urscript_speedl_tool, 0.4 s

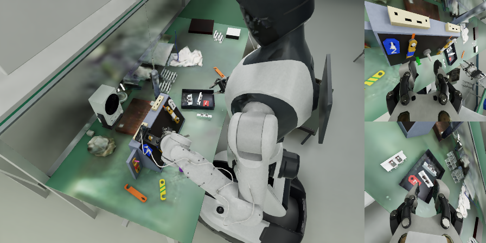R 184 867 924, -82 57 -8, -45 -55 70, 35. L -94 764 520, -30 66 69, 41 -57 71, 42. Camera 995, 0 79 62, 100 0 0

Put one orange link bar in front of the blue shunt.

speedl(in_tool([0.000, 0.000, 0.000, 0.00, 0.00, 0.00]), a=5) # right
rq_move(180) # right
speedl(in_tool([0.038, -0.128, -0.064, -0.11, -0.13, 0.01]), a=5) # left
rq_move(165) # left
